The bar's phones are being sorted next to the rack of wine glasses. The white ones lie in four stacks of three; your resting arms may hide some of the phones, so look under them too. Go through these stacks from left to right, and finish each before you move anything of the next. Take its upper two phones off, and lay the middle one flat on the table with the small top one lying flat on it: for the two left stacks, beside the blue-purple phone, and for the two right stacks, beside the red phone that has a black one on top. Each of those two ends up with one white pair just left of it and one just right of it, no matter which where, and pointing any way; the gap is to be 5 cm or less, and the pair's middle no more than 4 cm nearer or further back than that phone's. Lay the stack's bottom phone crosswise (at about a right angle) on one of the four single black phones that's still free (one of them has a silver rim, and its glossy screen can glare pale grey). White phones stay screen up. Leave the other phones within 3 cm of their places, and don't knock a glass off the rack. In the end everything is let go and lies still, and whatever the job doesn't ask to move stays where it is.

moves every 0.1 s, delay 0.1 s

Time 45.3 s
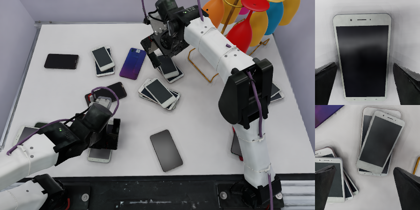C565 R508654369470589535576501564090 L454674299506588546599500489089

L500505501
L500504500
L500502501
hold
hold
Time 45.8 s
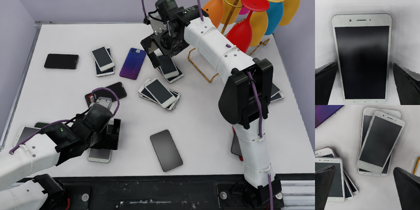C565 R508654369470589535576501564090 L454675299506588546599500489089

hold
hold
hold
L499500499500499501460
L499500499500499501460
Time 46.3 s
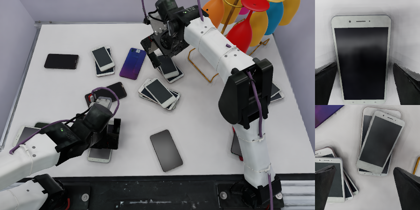C565 R508654369470589535576501564090 L454675299506588547599499490084

L499500499500499501460
L499500499500500501460
L499500499500500501460
R499499498500499500500 L499493499
R498500494500498500500 L499485499
R497500489500496500500 L499470500
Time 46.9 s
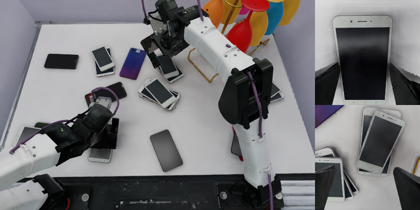C565 R508654369470589535576501564090 L454675299505588547600500491078

R496501483500494500500 L498456502
R495501474500492500500 L495449516
R494492471502491501500 L489451526503500498490
R492484472504490503500 L482458531
R491479480505491504500 L485470523500503500490
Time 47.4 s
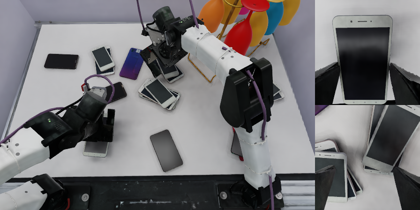C565 R508661362471591530573501568090 L451662303503588547600500494078

R492484479504490504500 L487478525499506500490
R492490474503489503500 L486485530499507499490
R493496467501488502500 L482488538500506499490
R491496464501487502500 L480487544502505498490
R490495466502487503500 L484486548504507497490
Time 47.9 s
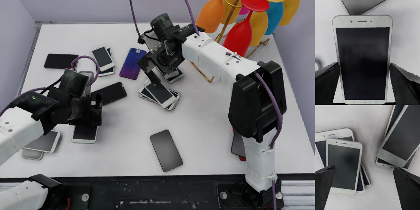C565 R505660353467590527565501576090 L441659313499591542600502498078

R491496467503487503500 L485485551506508496490
R493502472503489503500 L485484554507508496490
R494507477502491503500 L484484554508507497490
R496507485502493503500 L483484555508507497490
R498504491502495502500 L482484555508507497490
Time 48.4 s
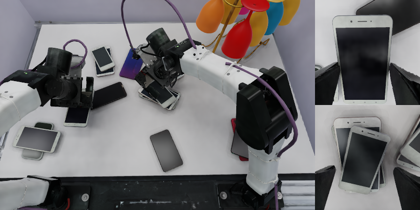C565 R503664344464590524557501582090 L433659326500592540600501498078

R499498494502496502500 L481484555508506497490
R499494495502497502500 L480484555508506498490
R500494493501497502500 L480484554508506498490
R501495492500497502500 L479484554508506498490
R501495491 L478485553508505498490
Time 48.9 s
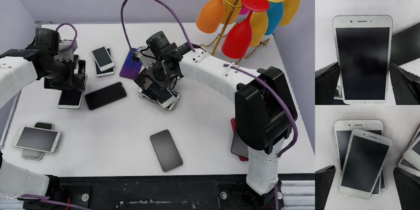C565 R502665344463589526556500583090 L423659344500591541600501498078

R502495491 L477485552507505498490
R501495493 L477485550506505498490
R500494496 L477485548505505498490
R500496498 L477486546505505498490
L477487544504505498490
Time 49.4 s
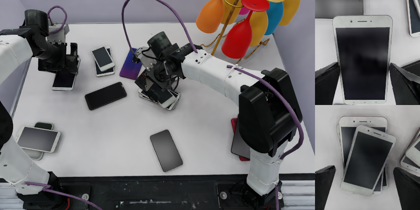C565 R502664342461589525554501584090 L414659360500590543600501499078

R501502499 L476488543504505499490
R501502499 L476489543504504499490
R501502500 L476493542504504498490
L476497540503504498490
L483496528503505498490
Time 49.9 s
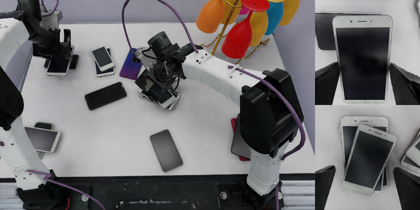C565 R502663342460588524554501584090 L405660377499590544600501500078

L488503520503505498490
L492506513503505498490
L493504516504505498490
L493504517506504499490
L494502516507504499490
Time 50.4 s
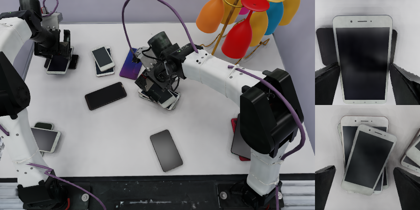C565 R502663342460588524554501584090 L401669381500592540600500499078

L494498514508504499490
L495496513508504499490
L496497511507504499490
L496498510506504499490
L496499510506504499490
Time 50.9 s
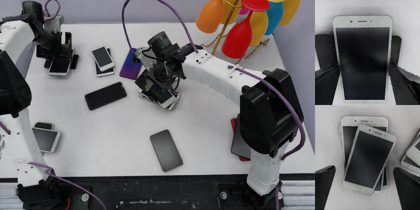C565 R502663342460588524554501584090 L401672383500591542600500499078

L496497510506504499490
L496499510506504498490
L496500509505504498490
L496500508505504498490
L496500507504503499490
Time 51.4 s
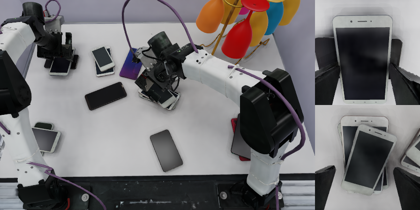C565 R502663342460588524554501584090 L401672384501590544600500499078

L496500506504503499490
L497499505503503499490
L497499504503503499490
L497499504502503499490
L497499504502503499490
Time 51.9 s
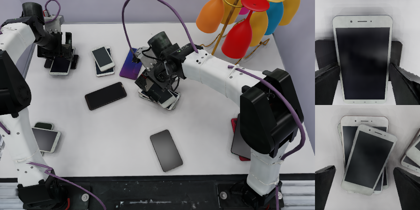C565 R502663342460588524554501584090 L401672384501589545600500498078

L497499503502503499490
L498499503
L499498502
L500498501
L501498501
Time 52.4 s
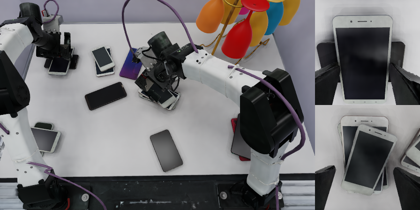C565 R502663342460588524554501584090 L400673385503589546600499495078

L501498501
L501498501
L501499501
L501499501
L501499501
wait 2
L501495501500499500514
L500491500500499500512
L500479500500499500512
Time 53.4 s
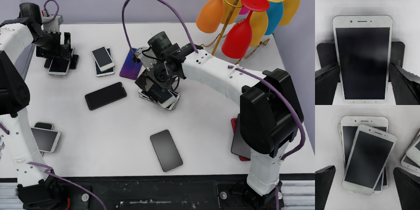C565 R502663342460588524554501584090 L400673385503589546600499495088

L500469500
L500470499
R499508500 L500472496
R499514501500501499500 L501477491497499500500
R499514501 L501482490496499500500
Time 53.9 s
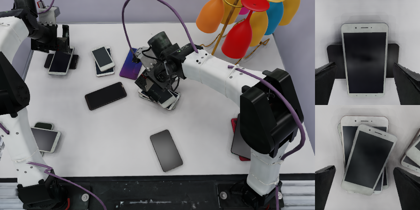C565 R502664342461589524554501584090 L400664387503587549600499495089

R498516501 L501480491497499500500
R497513502 L501479492
R496511503 L500480493
R496509503 L500482493
R497507503 L500484493
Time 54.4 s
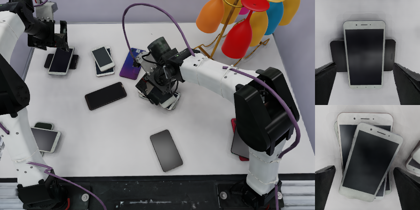C565 R503669341462590523554502584090 L400659387503587548600499495089

R497506503 L500487492497499500500
R497506503 L500487492497499500500
R497507503 L500487493
R497506502 L500491493497499501500
R498505502 L500495493497499501500
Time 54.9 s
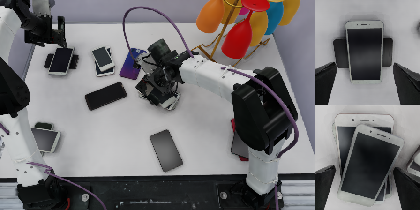C565 R503671342461589523554501584090 L400654387504587549600499495089

R498503502 L500500492496499500500
R498502502 L500501492496499500500
R498502502 L500500493497499501500
R498502502 L500500494497499501500
R498501501 L499499495
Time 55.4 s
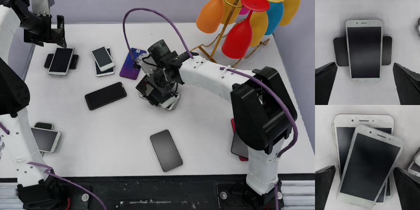C565 R503672342461589524554501584090 L400654386504588548600499495089

R498501501 L499499496
L499499498
hold
hold
hold
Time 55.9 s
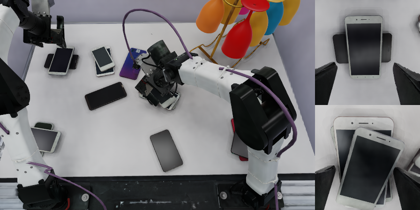C565 R502672342461589524555501584090 L400654385504589546600499495089

hold
hold
hold
R500500500500500500460
R500500500500500500460
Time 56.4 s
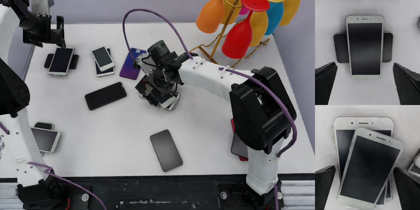C565 R502672342461589524555501584084 L400654385503589546600499495089

R500500500500500500460
R500500500500500500460
R500500499500500500460
R500499499500500500460
R500492499 L505500499500502500500
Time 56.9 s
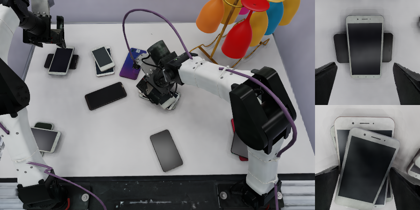C565 R502672342461589525555501584077 L400654385503589546600499495089

R501484500 L509500497501504500500
R502469498500501500490 L517501494501509499500
R504455497500502500490 L524499490501512499500
R512447490501509500490 L534488490504518500500
R519440485503515502490 L542475491508522500500
R516440488505516504490 L537469496510520500500
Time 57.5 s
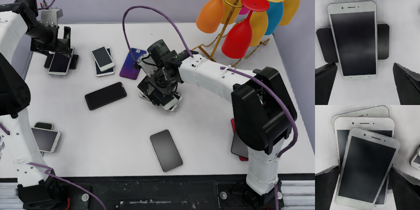C565 R505670339466591522558502582077 L405662380507592539599497488089

R522447484506520504490 L539470495511522499500
R526460481505523504490 L540476493510524499500
R534474474504527502490 L545484486507527498500
R535477474505529502490 L551485485507528498500
R533475478507530503490 L553483486507529498500
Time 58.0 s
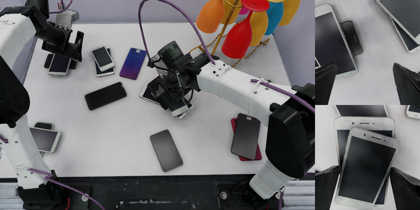C565 R516661329474592529576501565077 L419659376518590540593498464089

R531474481509531504490 L553483485508529497500
R531476482509532504490 L551482485508529497500
R532478481509532504490 L550483483507529496500
R533480480508532503490 L550484483507529496500
R535482478507532502490 L551485482506529496500
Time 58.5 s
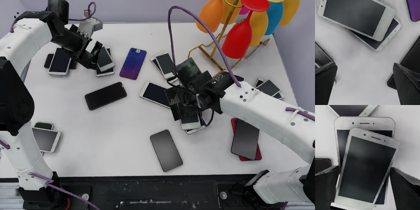C565 R529658316487591539595500532077 L438658369532588534576497435089

R537485477506532501490 L551486479506529496500
R539488476505532500490 L552486478505529496500
R540494475505532500490 L551487476504529495500
R541498474505532499490 L550487476504529495500
R538507477505529499490 L550488473503529495500
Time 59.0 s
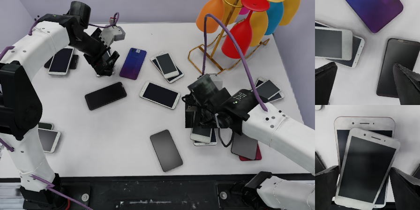C565 R542658305502590543600500497077 L456658364543587525552498414089

R535514480504527499490 L549489472502529495500
R525516488504520499490 L549489471501529495500
R518515495505515499490 L549490472501529495500
R509510504506509499490 L549490474501529495500
R504507509508506500490 L550494475500528495500
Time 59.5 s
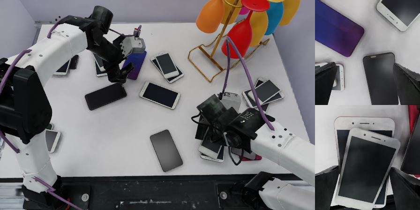C565 R550666296512591538597497477077 L472657357550585513525500403089

R502504512508504500490 L549500473498528496500
R502505512508504500490 L548506471496528496500
R502505511507503499490 L547507470495528497500
R503506511506503499490 L546506470495528496500
R502502510505502498490 L532503476496521496500
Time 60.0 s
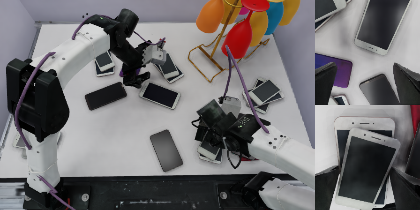C565 R551672297512591540596499473077 L492657350554584497491501400089

R502500510505502499490 L528503475495520497500
R502499510506502499490 L524503476495518497500
R503500509506502499490 L527502479496517497500
R504499508505501498490 L520504480495514497500
R504498508505502498490 L518506478495513498500
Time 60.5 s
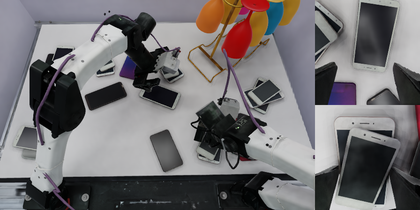C565 R551674297512591541596500473077 L500658347553584488475502403089

R503497509505502498490 L514507481495511497500
R503498509504501498490 L512507484495509497500
R504498508504501497490 L512507485495508497500
R504498507504501497490 L512506485495508497500
R505498505503501497490 L510506486495507497500
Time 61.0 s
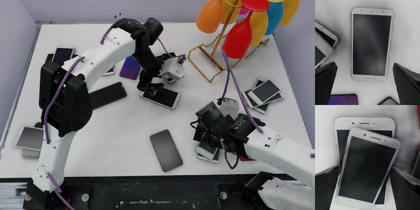C565 R550675298512590542596500473077 L505661345552583482466501406089

R505499505503501497490 L508507487496506497500
R505499505503501497490 L506507488496504497500
R505499504503501497490 L505506488496504498500
R506498503502501497490 L505506487495504498500
R506498503502501497490 L505504487495504498500
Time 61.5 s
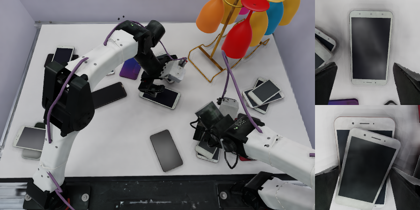C565 R550675298511590543596501473077 L505663344552583481464501407089

R506498503502501497490 L505504488495503498500
R506498503502501497490 L505504488495503498500
R506498503502501497490 L505504487495503498500
R505498503502501497490 L504504488496503498500
R505498503502501497490 L502503490496503499500
R505498502502501497490 L500503494497502500500
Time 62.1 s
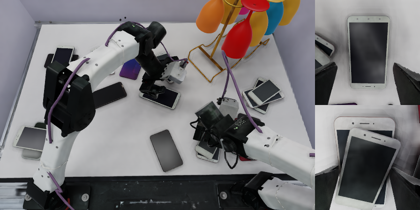C565 R550675299512590543596500473077 L507663342553582478462500407089

R504499502 L499501498
R502499501
L499496502
L500495503
L500495503
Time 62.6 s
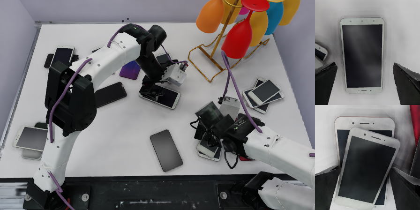C565 R551674299515588545596498472077 L507665340552581475461497408089

L500496503
L500497502
L499498502
L500498502
L500498501
L500498501
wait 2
R499498500500500501515 L500506501
R499496500500499501515 L500514501
